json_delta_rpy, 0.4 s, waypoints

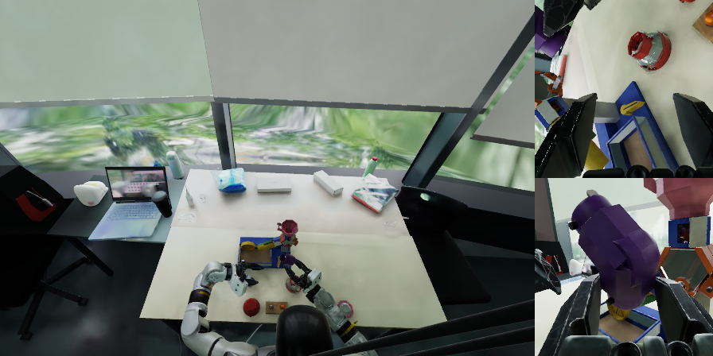R 320 4 172, 66 70 25, 74 -67 -7, 36. L 285 117 130, 17 -88 -45, -53 30 -79, 54. Camera -73 66 1016, 70 4 -71, 6 -100 0

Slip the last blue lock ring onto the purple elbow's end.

{"right": {"position": {"x": 2.8, "y": -6.1, "z": -0.6}, "rotation": {"roll": -1.8, "pitch": -2.5, "yaw": -2.0}, "grip": 0.00}, "left": {"position": {"x": 1.4, "y": 6.2, "z": -13.0}, "rotation": {"roll": 16.8, "pitch": -3.5, "yaw": -10.0}, "grip": 0.67}}
